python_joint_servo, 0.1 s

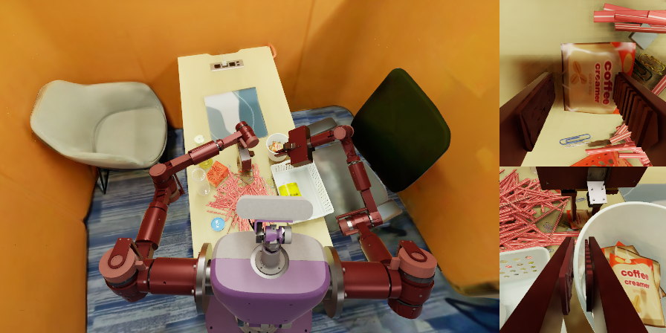R joints 157 -90 68 67 -117 87 -64, 560 -68 138, 5 76 -65, 99 3 11, 7. L joints -1 90 -8 -59 -72 89 17, 574 93 20, 0 0 -100, -97 -25 0, 44. Camera -91 45 1225, 47 1 -88, 2 -100 0
right.servo_j([2.745, -1.563, 1.181, 1.169, -2.051, 1.522, -1.121])
right.gripper.move(0.007)
left.servo_j([-0.017, 1.573, -0.139, -1.031, -1.260, 1.546, 0.293])
left.gripper.move(0.044)

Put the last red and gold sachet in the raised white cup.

right.gripper.move(0.000)
left.servo_j([-0.014, 1.563, -0.140, -1.084, -1.250, 1.554, 0.243])
left.gripper.move(0.076)
